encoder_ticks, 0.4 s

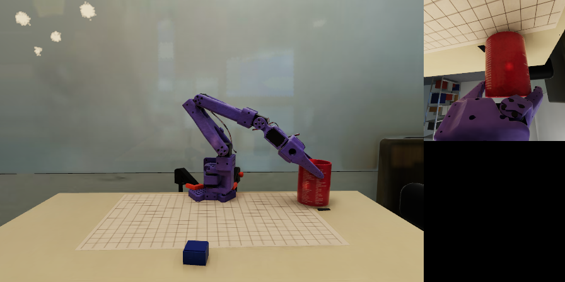R joints -80 -39 62 18 92, 33 223 74, 12 75 -65, -98 18 2, 72. Camera 657 56 213, -99 -8 -12, -8 100 0
1137,1602,2749,2252,3094,72

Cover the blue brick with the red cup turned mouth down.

1311,1851,2525,2218,3093,31
